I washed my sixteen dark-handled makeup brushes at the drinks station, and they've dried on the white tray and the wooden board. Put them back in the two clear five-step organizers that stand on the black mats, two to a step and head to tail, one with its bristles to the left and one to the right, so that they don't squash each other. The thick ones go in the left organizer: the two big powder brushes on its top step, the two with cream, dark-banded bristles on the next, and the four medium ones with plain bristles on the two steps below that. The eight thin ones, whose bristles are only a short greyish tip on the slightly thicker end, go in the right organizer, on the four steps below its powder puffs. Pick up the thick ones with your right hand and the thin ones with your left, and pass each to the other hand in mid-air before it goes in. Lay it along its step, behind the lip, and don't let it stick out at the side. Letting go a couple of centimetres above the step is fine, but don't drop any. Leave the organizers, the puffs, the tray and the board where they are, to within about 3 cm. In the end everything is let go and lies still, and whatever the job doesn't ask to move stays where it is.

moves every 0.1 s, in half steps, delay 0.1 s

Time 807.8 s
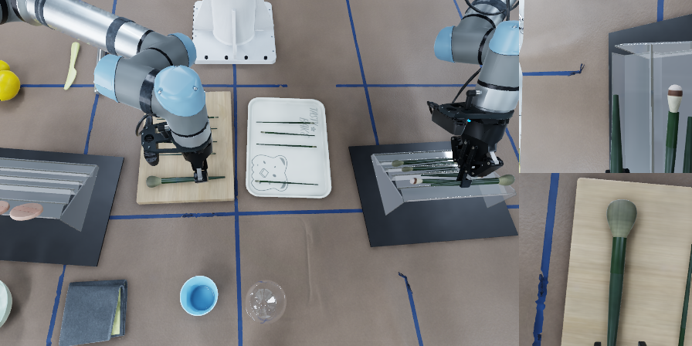C565 R476690336502600499485501599036 L625667323506582443491557582011

R487502489502508504500
R494500494
R496500496
hold
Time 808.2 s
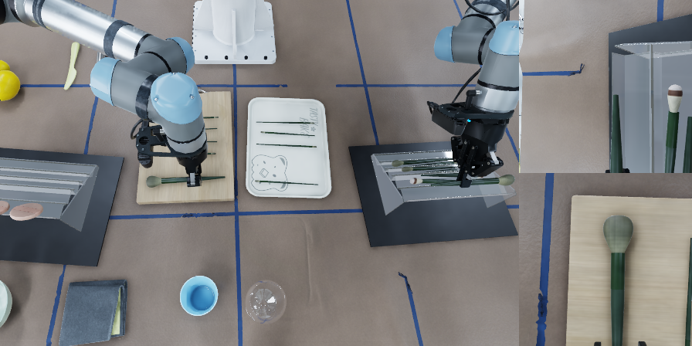C565 R473691334500600500490500599036 L625667323506582443491557582011

hold
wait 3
R502510500500500498492 L500512498
R502520502500500498492 L502522496
R502520502500500498492 L502522496
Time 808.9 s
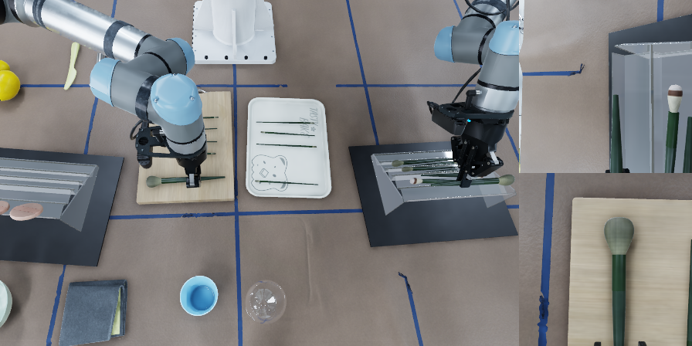C565 R473691334500600500490500600036 L625667323506582443491557582011

R500526502 L502528494
R498530506 L502528494
R498528506 L502526494
R498524506 L502522494
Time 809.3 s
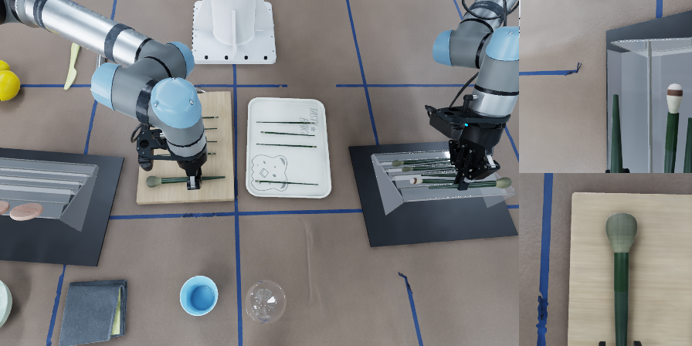C565 R473693333500600500491500600028 L626670322506582443491557582011

R498520504 L500520494
R498516504 L500514496
R498512504 L500510498
R498508504 L500506498500500500514
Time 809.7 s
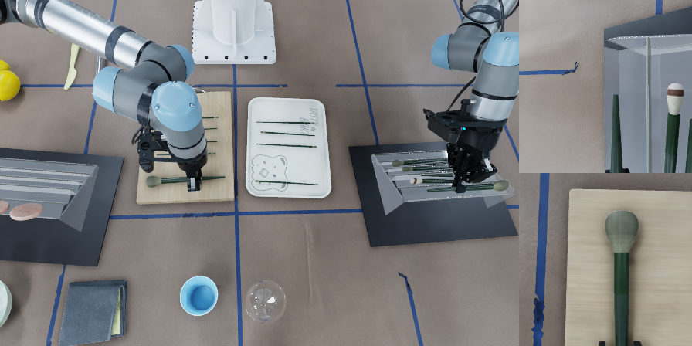C565 R473695334500600500491500600028 L626672321506582443491557582011

R498506504 L500504500500500500507
R498506504500498502472 L500502500500500500507
R498506504500498502472 L500500500500500500507
R498504504500500500472 L500492502500500500505
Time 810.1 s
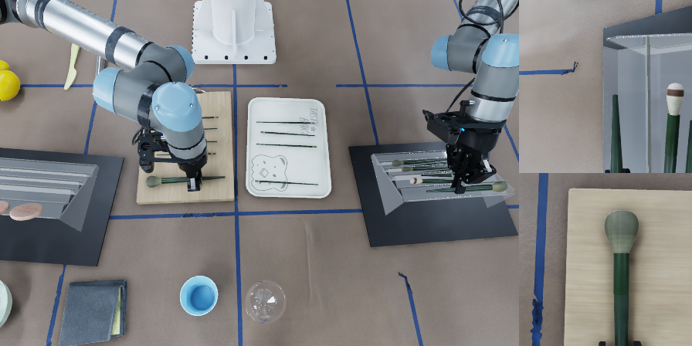C565 R473696334500600500490500600028 L626673321506582443491557582017

L500486504
R500500502500500500481 L500482506
R500500500500500500489 L502482506
R500488500500500500489 L502476506
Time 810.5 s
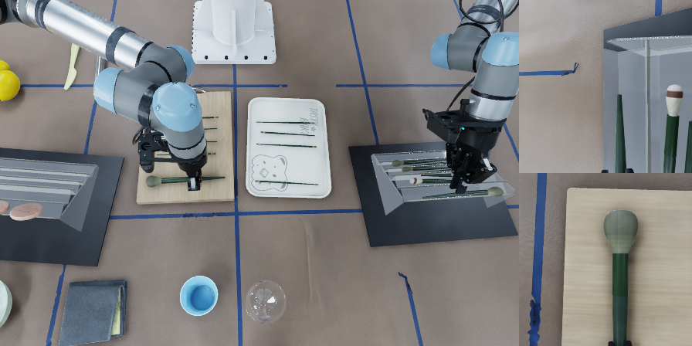C565 R473696334500600500490500600011 L626672322506582443491557582018

R500478500500500500489 L502470508
R500470500 L502466510
R502462498 L501462512
R500466496 L502466510500500500514
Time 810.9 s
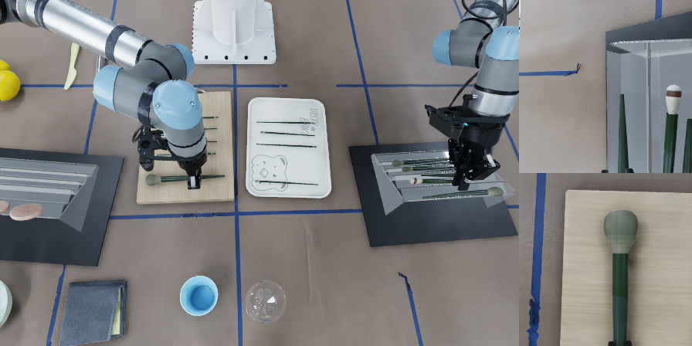C565 R473695335500600500490500600011 L625669323506582443491557582018

R500470496 L502472508500500500514
R500478496 L502480506500500498514
R500484496 L502488504500500498514
R500490494 L502492502500500498508
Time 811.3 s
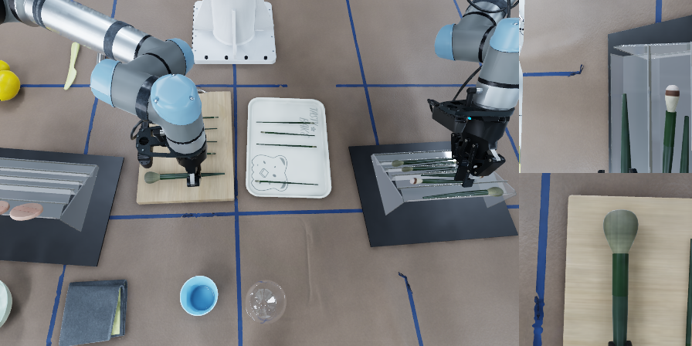C565 R473692335500600500490500600011 L625666324506582443491557582028

R500492494 L502494500
R500494494 L502496500
R502496496 L502496500
hold
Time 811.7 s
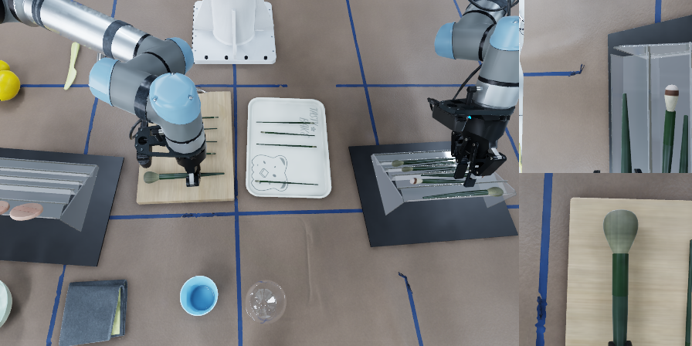C565 R473691334500600500490500600011 L625665324506582443492557582032

hold
hold
hold
hold
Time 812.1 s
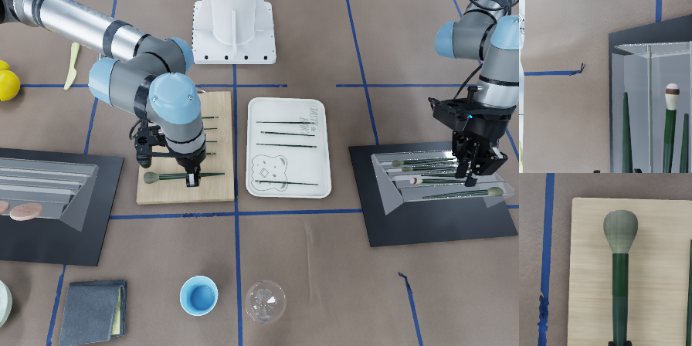C565 R473690334500600500490500600011 L626665324506582443492557582032

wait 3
L494504500502498504500
L478512497507492510500
L452522494517484519500
L420528492528474531500
L388532490540464540500
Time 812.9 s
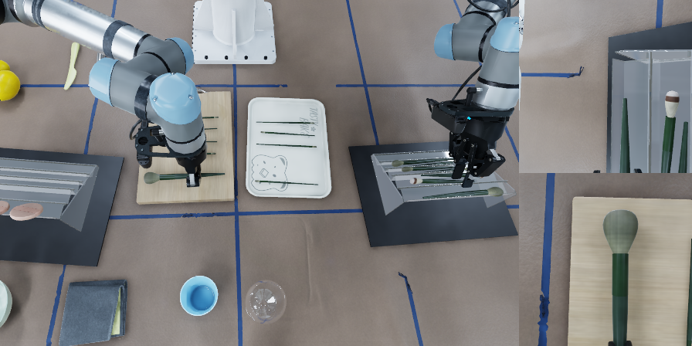C565 R473690334500600500490500600011 L623666324505584446487554583032

L358526491552452549500
L330514494561442555500
L306492496569434558500
L288466499575428558500
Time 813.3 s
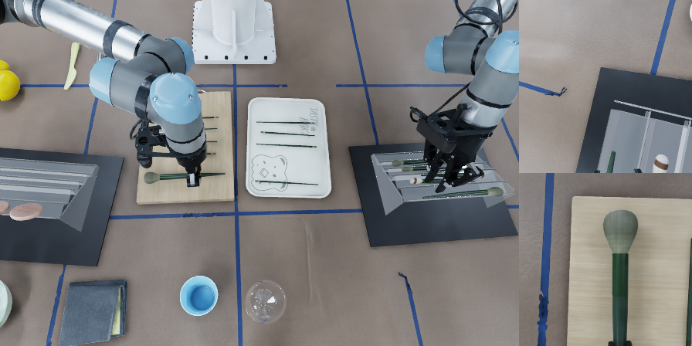C565 R473691334500600500490500600011 L607670323496593463463533587032

L275438505579424556500
L273410507582422552500
L279388509582424546500
L293374510578430538500
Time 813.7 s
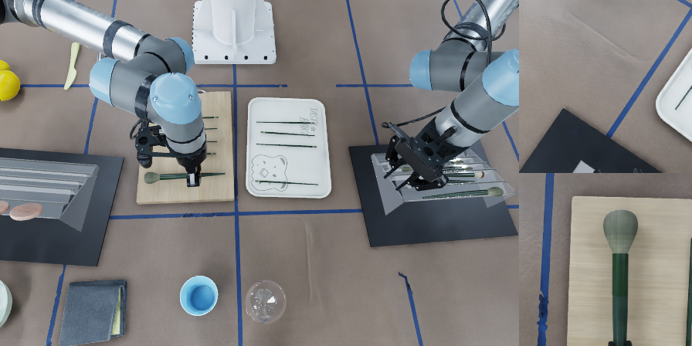C565 R473691334500600500490500600011 L581664323479597491434493575032

L315372511571440532500
L345382508561450525500
L386408506545464518500
L426436504529476511500
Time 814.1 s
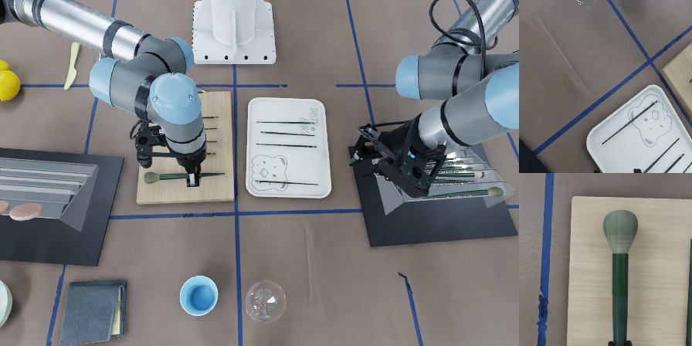C565 R473691334500600500490500600011 L559650324465593512421464549032

L458462502518486507500
L478480501508492502500
L490490500
L496494500
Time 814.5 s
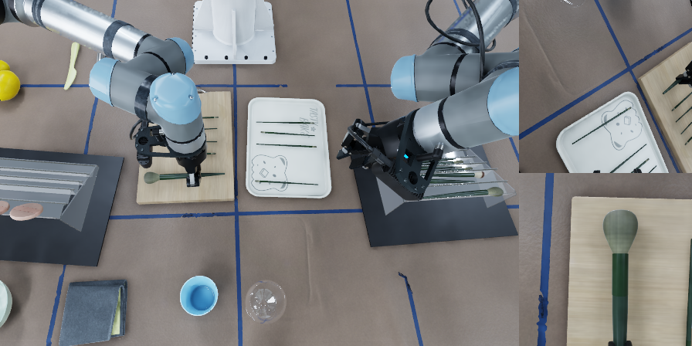C565 R473691334500600500490500600011 L552644325461590518419456539032

L498496498
hold
hold
R512496499498494498490
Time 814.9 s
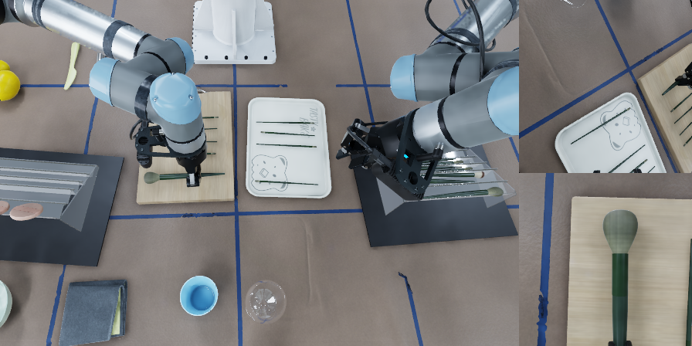C565 R473691334500600500490500600011 L551644325460590518418456538032

R550488492492480492490
R609472487483460481490
R679452483472436469490
R739426484458414460490
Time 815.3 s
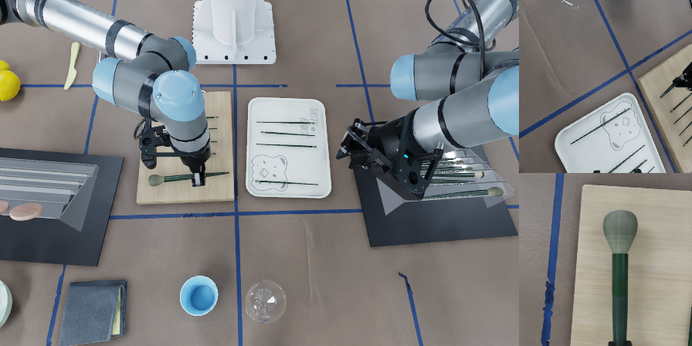C565 R478689333503600497483503598011 L551644324460590518418456538032

R703434488464428466490
R735410496454420460490
R758386507446414457490
R710402508456432464490
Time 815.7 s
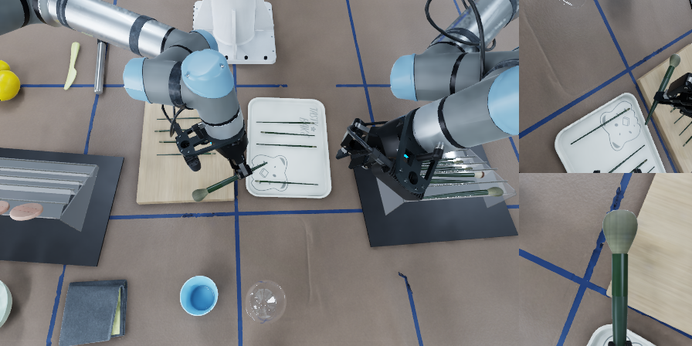C565 R504681331522596485455523586011 L551644324460590518419456538032

R729378517448426461490
R729362527444428459490
R679386523456444468490
R677378529454446468490
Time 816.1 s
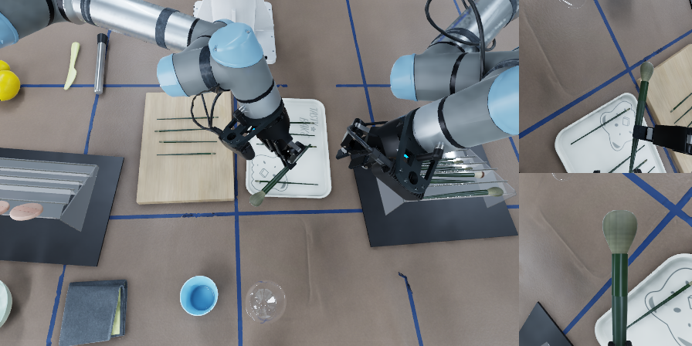C565 R532667333543587476437548561011 L551644324460590518419456538032

R653384530457454470490
R625402528463464476490
R589428522473476483490
R555454515483486489490
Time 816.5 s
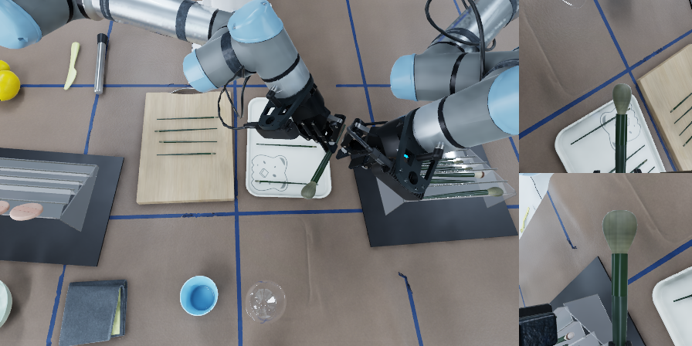C565 R550654336559576471434565538011 L551644324460590518419456538032

R532476510490492494490
R516488505496496498490
R510494502
R506496502
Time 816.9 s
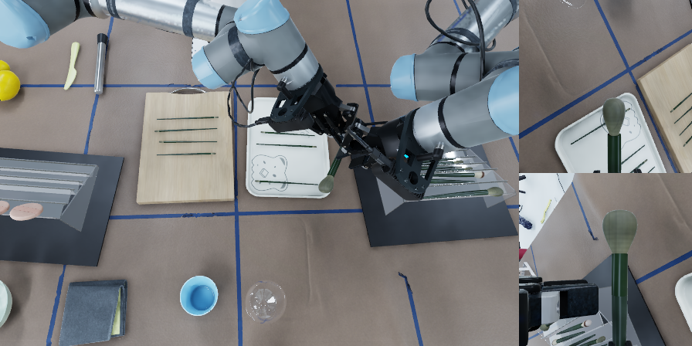C565 R555650337562572470435569531011 L551644324460590518419456538032

R504498502
hold
hold
hold
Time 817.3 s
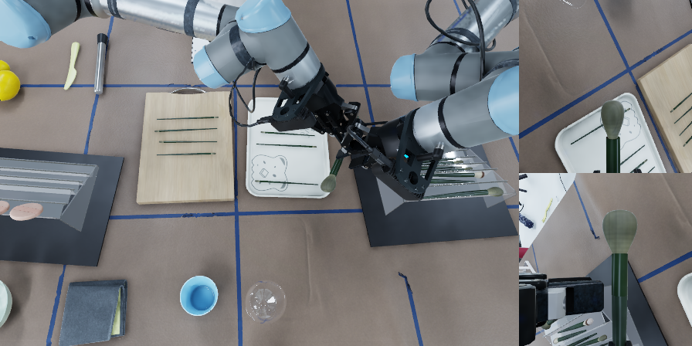C565 R556649338563572470435569531011 L551644324460590518419456538032

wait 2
L498510506
L496520510
L493524512
L491528514
L491528514
L493528514
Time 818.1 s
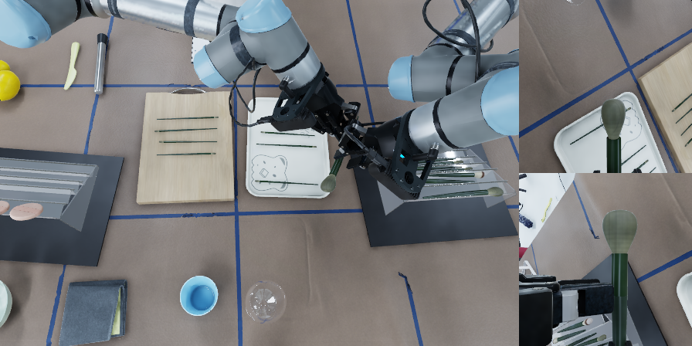C565 R556649338562572470435569531011 L551646326460590518419456538032

L493526512
L494522510
L496518508
L496512506500502500468
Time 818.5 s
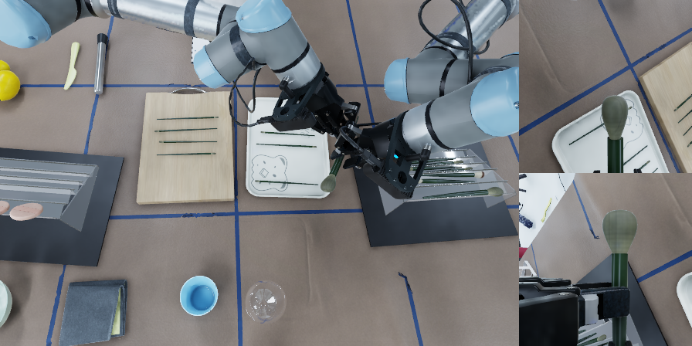C565 R556649338562572470435569531011 L550649327460590518419456538032

L498508504500502500468
L498506502500502500468
hold
R502498500500500498524 L498502502500500500476
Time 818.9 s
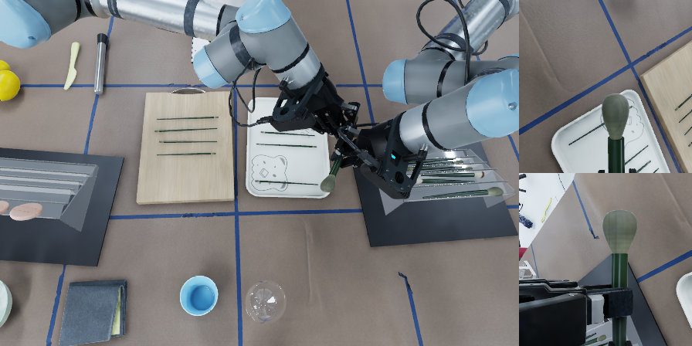C565 R555649338562572470435569531011 L550650327461590518419456539018

R502498500500500498524 L498502502500500500487
R502498500500500498524 L498500502502500500487
R502498500500500500524 L500500500502500500487
R494492502500500500520 L502494500
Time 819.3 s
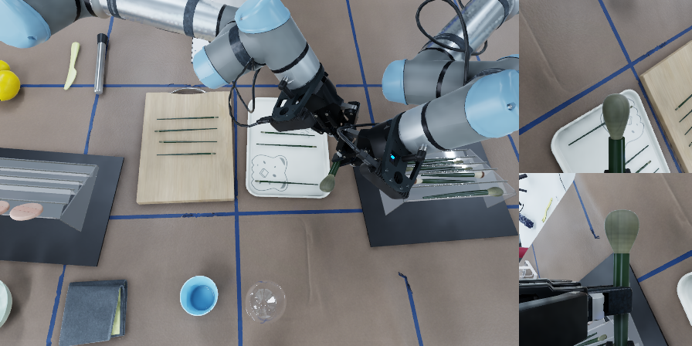C565 R556649338563572470435570531022 L550651327461590519419456539013

R488486505500500500506 L504486498
R480478509 L508474494
R473474511 L512466493
R476476509 L510466493
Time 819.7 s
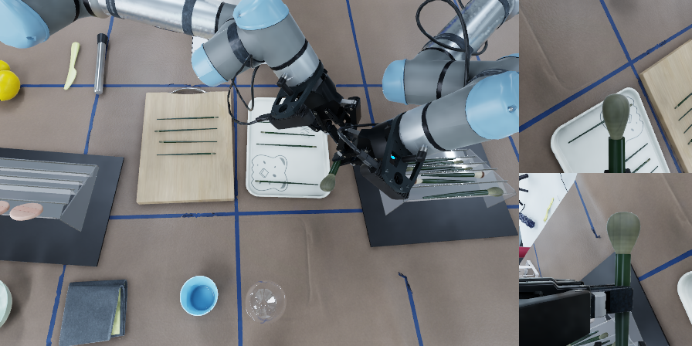C565 R555648338563572470435570531035 L550650328461590520419456538013

R480482505 L508474494
R486490503 L506480494
R492496500 L502486496
R494498500 L502490496
